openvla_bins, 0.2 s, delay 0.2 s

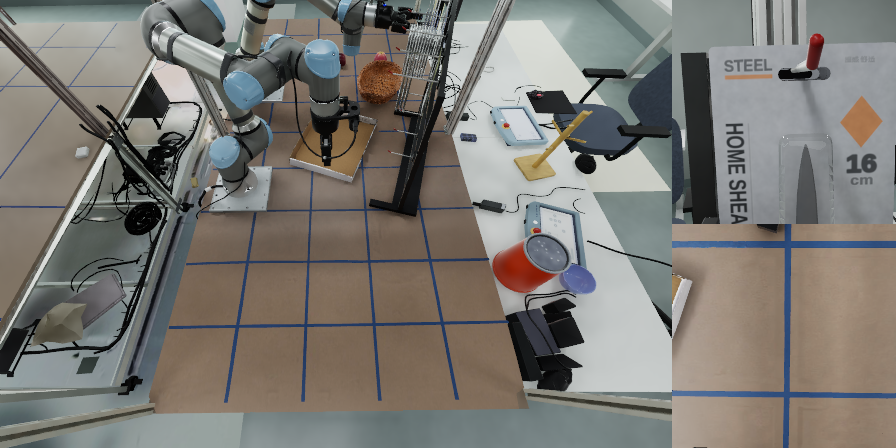R -27 -222 855, 1 48 88, 2 88 -48, 88. L 326 -773 1023, 96 24 -14, -28 84 -46, 81. Camera 997, -1 -48 -87

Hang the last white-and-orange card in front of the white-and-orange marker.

128 128 128 128 128 128 255 104 121 130 128 128 128 255
